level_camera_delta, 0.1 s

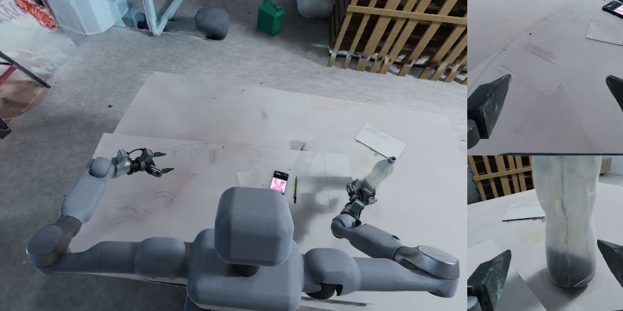R 653 1152 593, 60 23 77, 79 -1 -61, 85. L -276 1067 661, 77 47 44, 49 0 -87, 87. Camera 1245, 2 84 55, 100 -2 0

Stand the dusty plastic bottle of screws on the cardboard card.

R511502498501501499501 L500500500500500500501
